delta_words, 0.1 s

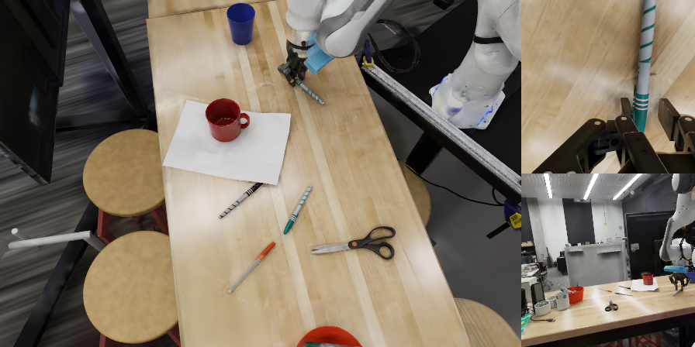R 101 879 741, 0 100 0, -74 0 -67, 32. Camera 896, 0 89 45, 100 0 0

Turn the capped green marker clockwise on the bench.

R right 1 down 3 away 1 tipaway 0 open 1
